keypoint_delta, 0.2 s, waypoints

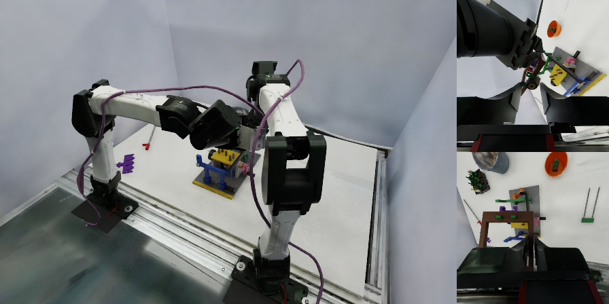R 86 446 648, 6 80 60, 81 31 -50, 11. L 11 402 602, 58 37 72, 0 89 -45, 44. Camera 692, -1 63 77, 100 1 0

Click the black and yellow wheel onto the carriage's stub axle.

R500500501510502495492495506 L492501500502504496502496501
